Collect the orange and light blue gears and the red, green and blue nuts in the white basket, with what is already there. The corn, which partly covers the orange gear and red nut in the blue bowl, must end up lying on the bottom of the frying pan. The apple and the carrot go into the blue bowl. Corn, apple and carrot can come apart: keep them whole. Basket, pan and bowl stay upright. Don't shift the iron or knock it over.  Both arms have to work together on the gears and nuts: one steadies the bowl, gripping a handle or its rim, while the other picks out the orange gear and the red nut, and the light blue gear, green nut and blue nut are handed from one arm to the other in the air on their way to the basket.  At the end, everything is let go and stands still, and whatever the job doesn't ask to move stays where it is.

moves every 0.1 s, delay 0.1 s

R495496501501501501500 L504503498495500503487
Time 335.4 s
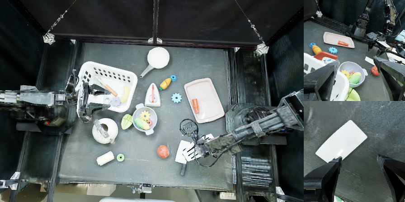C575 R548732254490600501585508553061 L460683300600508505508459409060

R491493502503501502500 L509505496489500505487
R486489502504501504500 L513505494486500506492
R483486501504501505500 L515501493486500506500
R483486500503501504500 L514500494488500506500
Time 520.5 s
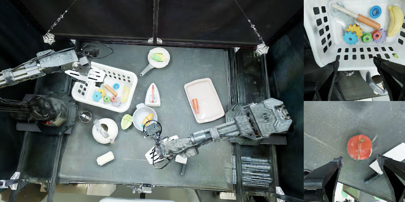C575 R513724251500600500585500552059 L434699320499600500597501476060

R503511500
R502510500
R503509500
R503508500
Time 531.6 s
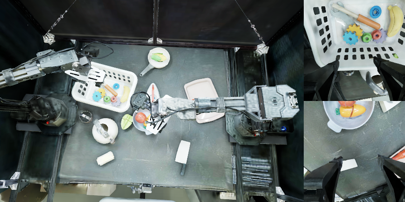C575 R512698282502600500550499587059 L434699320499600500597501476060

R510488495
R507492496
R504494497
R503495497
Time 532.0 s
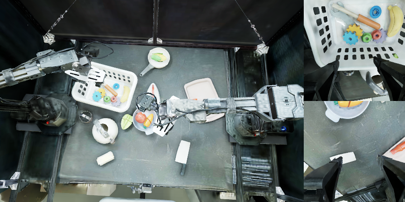C575 R517696281502600500550499587059 L434699320499600500597501476060

R502496497
R501497497
R501498497
R501499497
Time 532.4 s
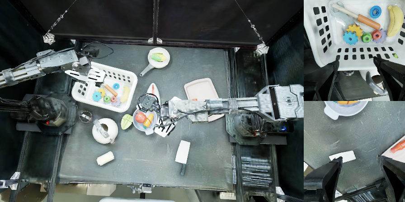C575 R518696280502600500550498587059 L434699320499600500597501476060

R501498497
R502498497
R501498497
R500498497
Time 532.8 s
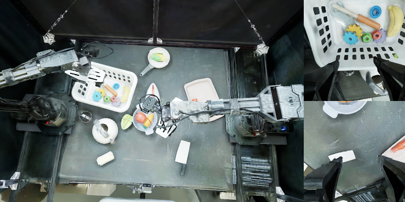C575 R519697279502600500550498587059 L434699320499600500597501476060

R500498497
R500497498
R499496499
R498496498
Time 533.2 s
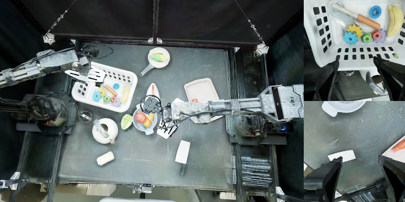C575 R520698279502600500550498587059 L434699320499600500597501476060

R497495499
R497495499
R497495499
R497495499
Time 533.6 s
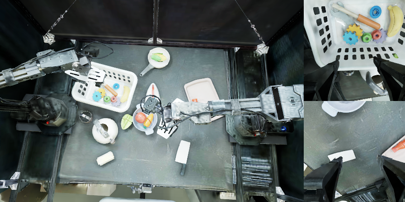C575 R520698279502600500550499587059 L434699320499600500597501476060

R497495498
R498496499
R498496499
R498497499
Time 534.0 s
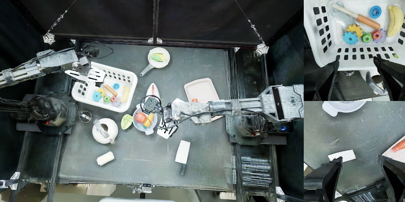C575 R520698279502600500550499587059 L434699320499600500597501476060

R498497499
R498496499
R498497500
R498496499
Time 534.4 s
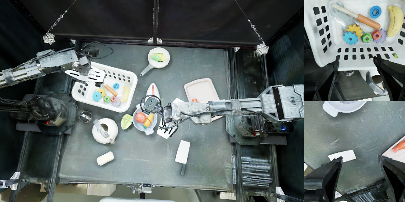C575 R520698279502600500550499587059 L434699320499600500597501476060

R498497500
R498497500
R498497500
R498496499
R498497500
R498497500
R498497499
R498497500
R498498500
R498497500
R498497500
R498497500
R498497500
R498497500
R498498499
R498497500
R498498500
R499498500
R498498500
R498498500
done
